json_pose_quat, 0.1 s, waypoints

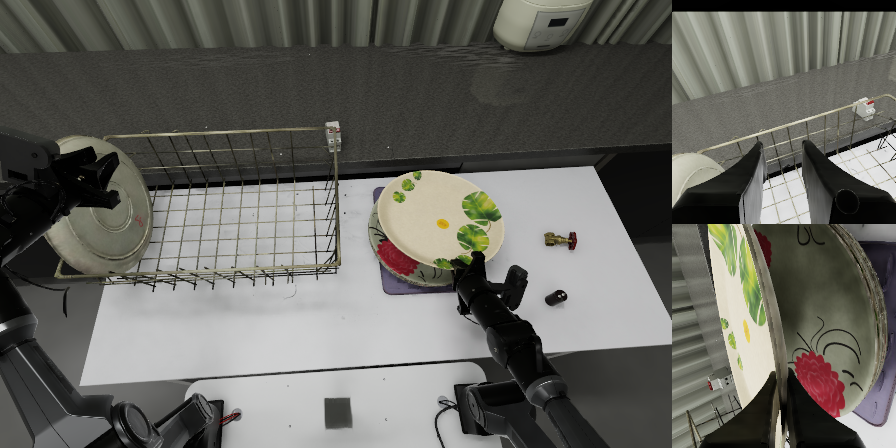R 269 -273 144, 83 5 -56, -56 8 -82, 3. L 363 346 441, 91 -24 -35, -31 -94 -14, 29. Camera 4 5 865, 47 -3 -88, -6 -100 0
{"right": {"position": [0.269, -0.273, 0.144], "rotation": [0.359, -0.609, 0.640, -0.301], "gripper": 0.003}, "left": {"position": [0.363, 0.346, 0.441], "rotation": [0.031, 0.804, -0.168, 0.570], "gripper": 0.029}}

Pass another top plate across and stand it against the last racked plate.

{"right": {"position": [0.299, -0.265, 0.214], "rotation": [0.385, -0.602, 0.619, -0.326], "gripper": 0.000}, "left": {"position": [0.362, 0.326, 0.431], "rotation": [-0.022, 0.795, -0.214, 0.567], "gripper": 0.036}}
